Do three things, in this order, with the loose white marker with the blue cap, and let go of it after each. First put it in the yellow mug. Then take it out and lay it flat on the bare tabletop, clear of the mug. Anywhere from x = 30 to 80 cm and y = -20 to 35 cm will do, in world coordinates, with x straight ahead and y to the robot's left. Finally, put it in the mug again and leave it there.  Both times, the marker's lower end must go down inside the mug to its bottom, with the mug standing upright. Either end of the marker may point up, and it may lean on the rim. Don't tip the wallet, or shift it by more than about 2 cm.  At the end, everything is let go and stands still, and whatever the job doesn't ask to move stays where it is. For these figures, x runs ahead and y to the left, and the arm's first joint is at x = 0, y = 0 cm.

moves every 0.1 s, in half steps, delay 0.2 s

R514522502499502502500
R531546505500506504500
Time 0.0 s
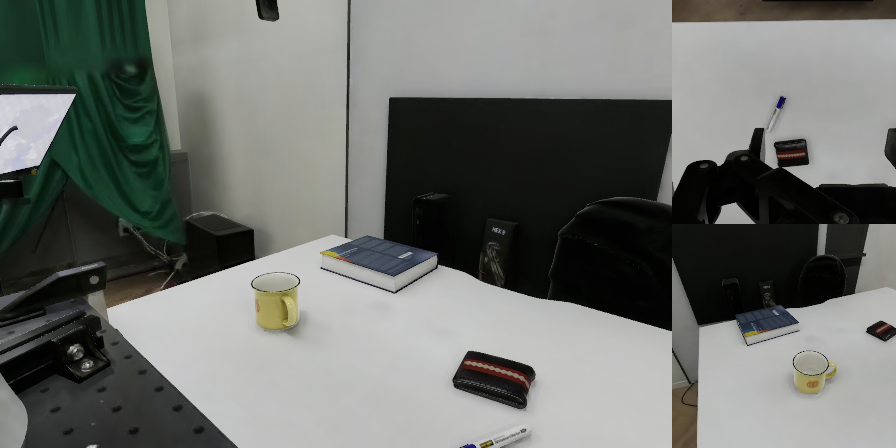C517 R493486357514598485429520568088e421384271

R547568508499508506493
R559582510498510508493
R565588512498510510495
R552568511498508508500
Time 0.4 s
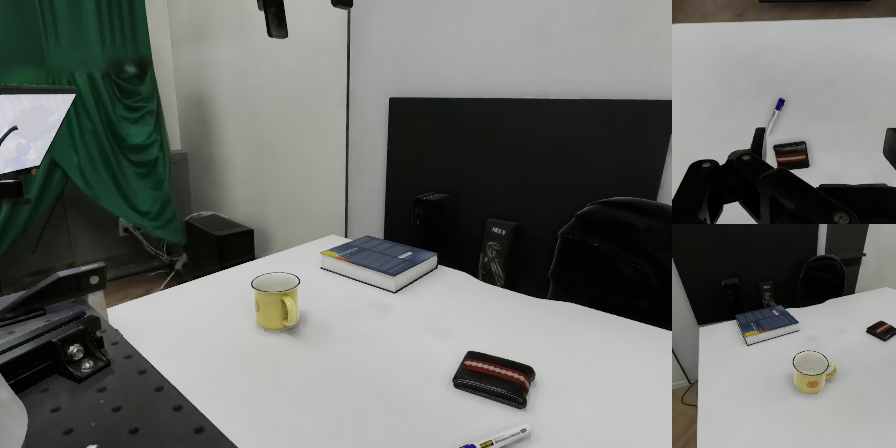C517 R496493358511598485430518569081e425383276

R553566513498508508500
R556564517499508506500
R564570518499510506500
R554558516499508506500
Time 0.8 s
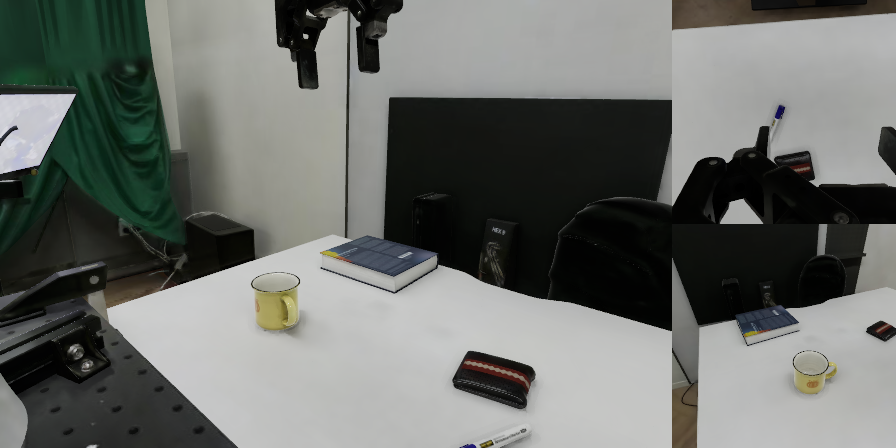C517 R502504358505599484432515572081e435380286

R556564517499510506492
R560568519499510506492
R566576519499510506494
R557562515498508505500
